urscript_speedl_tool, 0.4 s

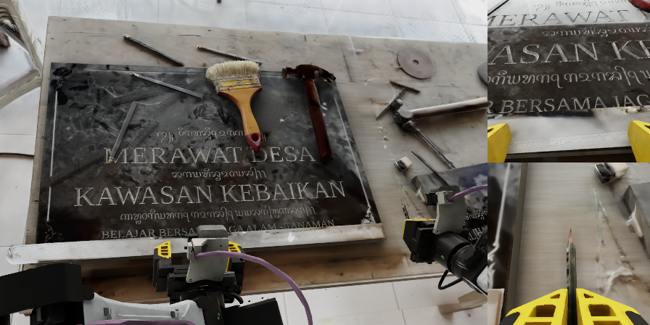R 475 680 317, -9 70 71, 99 -1 13, 6. L 74 687 244, -10 43 90, 99 -1 11, 84. Camera 719, 19 84 51, 98 -22 0

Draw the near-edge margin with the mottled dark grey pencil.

speedl(in_tool([0.149, -0.115, -0.068, 0.12, -0.16, 0.26]), a=5) # right
rq_move(255) # right
speedl(in_tool([-0.006, -0.002, -0.002, 0.01, -0.06, 0.02]), a=5) # left
rq_move(25) # left
